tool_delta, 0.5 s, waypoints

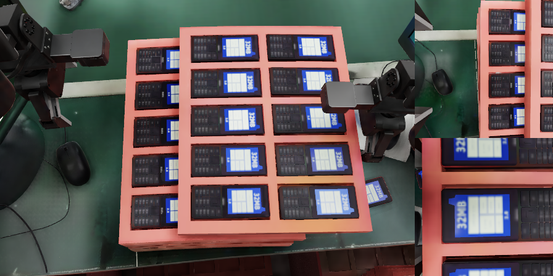R 285 767 286, -16 99 -1, -2 0 100, 107. L -241 675 316, 18 98 1, 2 0 -100, 106. Camera 914, 0 94 34, 100 0 0

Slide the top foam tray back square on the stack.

R593497496500501498500 L406563536500500500501
